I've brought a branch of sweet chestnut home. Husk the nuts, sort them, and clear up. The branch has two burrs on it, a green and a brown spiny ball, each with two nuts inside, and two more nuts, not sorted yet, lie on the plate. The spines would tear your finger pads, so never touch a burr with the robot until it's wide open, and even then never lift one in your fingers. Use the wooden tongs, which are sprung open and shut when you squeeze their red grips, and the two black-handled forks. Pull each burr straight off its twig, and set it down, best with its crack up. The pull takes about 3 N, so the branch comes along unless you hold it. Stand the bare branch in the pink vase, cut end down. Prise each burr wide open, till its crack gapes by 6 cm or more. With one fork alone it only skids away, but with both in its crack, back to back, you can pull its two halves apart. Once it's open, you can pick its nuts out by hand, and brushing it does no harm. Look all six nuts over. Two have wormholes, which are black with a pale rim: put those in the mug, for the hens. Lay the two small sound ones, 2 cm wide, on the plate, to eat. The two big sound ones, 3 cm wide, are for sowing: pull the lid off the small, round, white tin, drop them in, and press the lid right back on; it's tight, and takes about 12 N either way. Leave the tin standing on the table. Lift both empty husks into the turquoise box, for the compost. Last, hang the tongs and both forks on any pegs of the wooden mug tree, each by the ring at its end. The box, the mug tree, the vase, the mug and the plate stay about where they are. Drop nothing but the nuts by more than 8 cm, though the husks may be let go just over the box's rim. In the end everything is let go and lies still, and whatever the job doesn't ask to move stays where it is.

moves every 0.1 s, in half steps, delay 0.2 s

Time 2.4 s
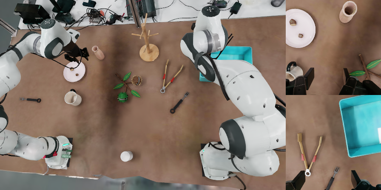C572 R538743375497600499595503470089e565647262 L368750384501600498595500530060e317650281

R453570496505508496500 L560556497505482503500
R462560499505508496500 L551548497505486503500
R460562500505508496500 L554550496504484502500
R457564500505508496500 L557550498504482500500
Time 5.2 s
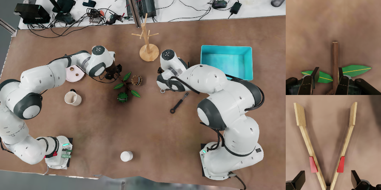C572 R502801368501600504591501458089e551661287 L408798374501600497577501563041e338670302

R497510519 L511508517506498501500
R497506519 L509504518506498501500
R498502517 L509500518506498501500
R498500517 L509498518506498501500
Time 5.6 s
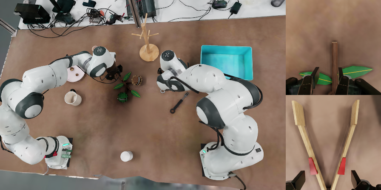C572 R502803368501600504591501458089e551662288 L409800374501600497577501564041e338671302

R500500518 L508498515506498501500
R500500518 L508498515506498501500
R500500518 L508500515506498501500
R499500515 L508500515505498503500
R499500515 L508500515505498503500
R498502513 L508500515
R499502511 L506498514
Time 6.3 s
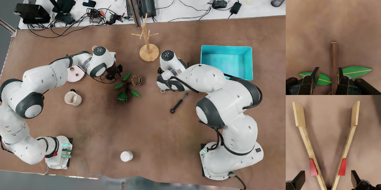C572 R502803369501600505590501457089e551663289 L409800375501600498577501564041e339671302

R499502511 L506498514
R501502512 L505498512
R499502511 L504500509
R499500511 L503500508
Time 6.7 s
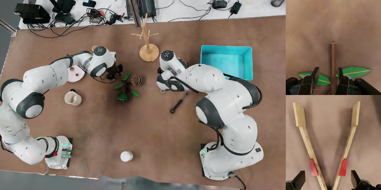C572 R502803369502600505590501457088e550663289 L409800375500600499577501564041e339671302

R499500511 L503500508
R499500511 L503500508
R499500511 L504500509
R500502509 L504498509
R500502509 L503498508
R499502506 L504500506
R500502504 L502500505
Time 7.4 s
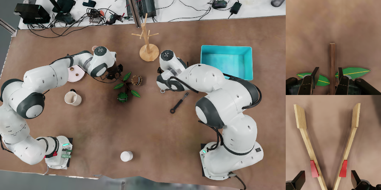C572 R502803370502600505590501457088e550663289 L410800376500600499577501564041e339671302

L502500505
L502500505
L502500505
L502500505
L503500504
L503500504
hold
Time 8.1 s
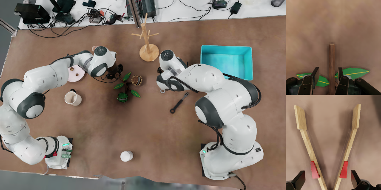C572 R502803371502600506590501457088e550663289 L410800376500600500577500564041e339672302

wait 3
R500508500 L502512501
R502516501 L504526502
R504522502 L504538502
R504526502 L505544503
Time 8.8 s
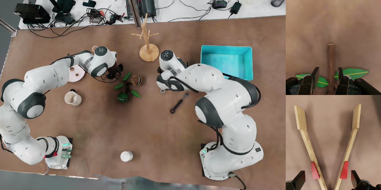C572 R502803371502600506590501457088e550663289 L410800376500600500576500564041e340672303

R502520501 L504536505
R499518502 L504530505
R499514502 L503522504
R499512502 L503520504
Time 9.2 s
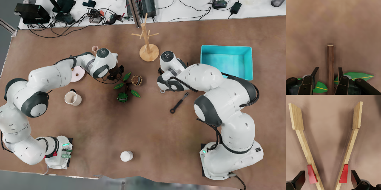C572 R503807371502600506590501457088e549665291 L410806376499600499577501564041e341675305

R499510502 L503518504
R499514502 L504512502
R501516503 L504506502
R501518503
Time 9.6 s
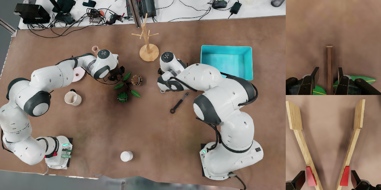C572 R502809371502600506590501457088e549666292 L410809376499600499577501564041e342677306

R500512500
R500506500
hold
hold
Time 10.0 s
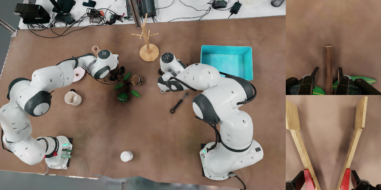C572 R503811371502600506590501457088e548667293 L410810377500600500577501564041e342677306

hold
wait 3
R500500500498500499484 L498500499501500498460
R500500500498500499484 L498500499501500498460
R500500500498500499488 L496502498500500500464
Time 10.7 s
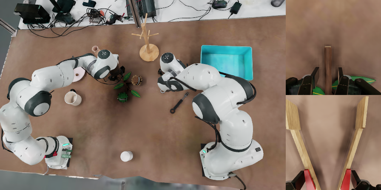C572 R502811371502600506590501457087e548667293 L411810377500600500576500564039e342677306

L496502495498500499473
R503502495 L496502495498500499483
R502502496 L496502495498500499487
R502502496 L496502495498500499487
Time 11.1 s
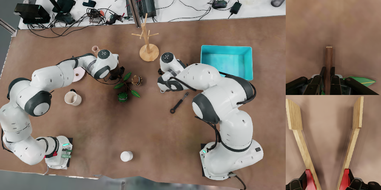C572 R502811372502600506590501457073e548667293 L411810377500600500576500564014e342677306

R502502496 L496502495498500499487
R502502496 L496502495
R502502496 L496502495
R502502496 L496502495
R502502496 L496502495
R502476496 L496502495
R502452496 L496502495
R496428495498500504500 L496502495
R488408492495500509500 L496502495
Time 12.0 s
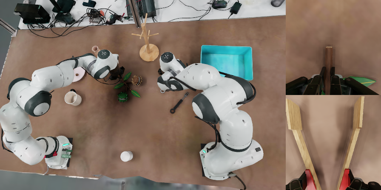C572 R503811372503600505590500457073e548667293 L411810377500600500576500564014e342677306

R472400484490502520500 L496502495
R459402479484504530500 L496502494
R449408476478504538500 L498502495
R443416475475504544500 L498502495
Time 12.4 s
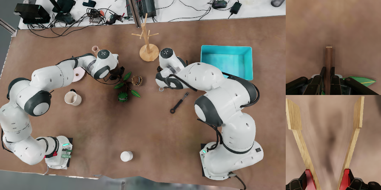C572 R500802372499600502589502455073e550664290 L411810377501600500576499565014e342677306

R439420475474506547500 L498502495
R433422477473506549500 L498502495
R430422478474506550500 L498502495
R429420481474506550500 L498502495
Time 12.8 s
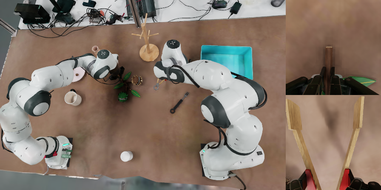C572 R491791368480597490585512449073e555662289 L411810377501600500576499565014e342677306

R428422483474508552500 L498502495
R427424485475508553500 L498502495
R426428487475508553500 L498502495
R427430489475510553500 L498502495
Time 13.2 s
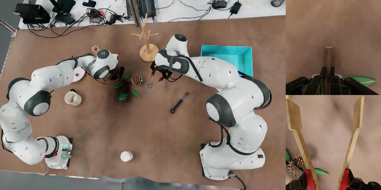C572 R481781364457588477578523442073e559662290 L411810377501600500576499565014e342677306

R426430491474510552500 L498502495
R425428493475510553500 L498502495
R425440493477510549500 L498502495
R429452493481510542500 L498502495
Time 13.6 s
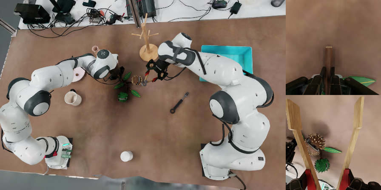C572 R469771360435569467568532434073e563664293 L411810377501600500576499565014e342677306

R444466496488508532500 L498502495
R452482498493506523500 L498502495
R461490498498504517500 L498502495
R466492501500504513500 L498502495
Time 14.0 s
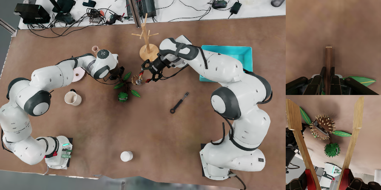C572 R460767357425555463561535429073e564666296 L411810377501600500576499565014e342677306

R470494502502506510500 L498502495
R472496506503506508500 L498502495
R473498509504506506500 L500502496
R474500511504508506500 L500502496
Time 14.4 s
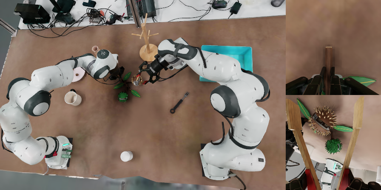C572 R457768355424551461560535428073e564668298 L410810377501600500576499565013e342677306

R473500513505508507500 L500502496
R475500514506508505500 L500502496
R481500515506508505500 L500502496
R486498518507508504500 L500502496
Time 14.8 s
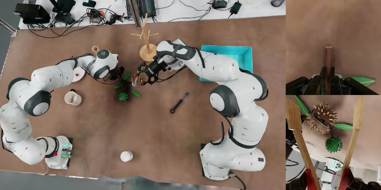C572 R454768353423550460560535428073e563669299 L410810377501600500576499564013e342677306

R490496520507508504500 L500502496
R492494520507508504500 L500502496
R493494519506508505500 L500502496
R491494518506508505500 L500502496
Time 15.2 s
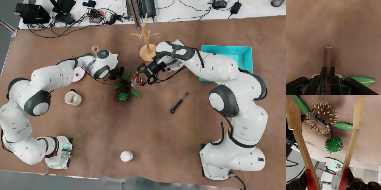C572 R453769353423550461560535428073e563669299 L410810377501600500576499564013e342677306

R494496512505506503500 L500502496
R495496511504506502500 L500502496
R495496509504506502500 L500502496
R497496510504506502500 L500502496
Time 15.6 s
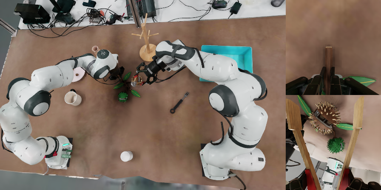C572 R452769354422550462559537428073e563669299 L410810377501600500577499564013e342677306

R497498510504506502500 L500502496
R497498510 L500502496
R498498508 L500502496
R496498507 L500502496
R496498507 L500502496
R496498507 L500502496
R498498508 L500502496
R498498508 L500502496
R500498504 L500502496
L500502496
L500502496
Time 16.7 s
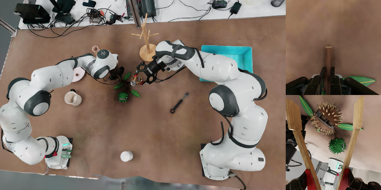C572 R452768355421550463557537427073e563669299 L410810377501600500577499564013e342677306

R491508495506498501500 L500502496
R483520489510494503500 L500502496
R475528483511492501500 L500502496
R470536480511490501500 L500502496
R467536481509492500500 L500502496
